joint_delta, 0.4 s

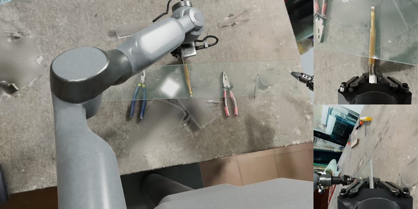R joints 50 -10 -131 73 115 -25 -60, 360 -471 143, 65 66 -37, -5 -46 -89, 10. L joints -4 -85 66 -57 33 -29 50, 508 -122 15, 1 -27 -96, -3 96 -27, 16. Camera 178 182 867, 18 -19 -96, -16 -97 16

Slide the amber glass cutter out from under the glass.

R500500500500500500500494 L499503499494501513504484
